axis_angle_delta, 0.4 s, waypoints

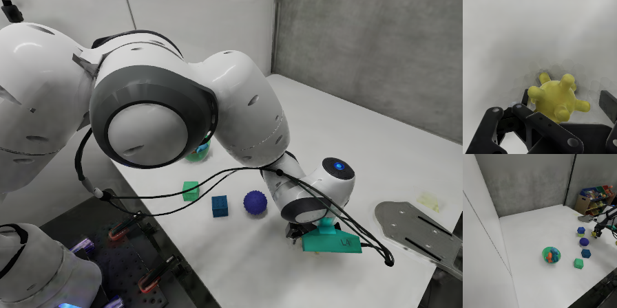R 563 -295 21, -1 0 -100, -68 73 0, 88. Camera 175 -396 730, 48 55 -68, 73 -68 -4

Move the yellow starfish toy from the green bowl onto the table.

position: -0.2 0.1 10.2; rotation: 0.66 -0.74 -0.12 0.3; gripper: 8.8
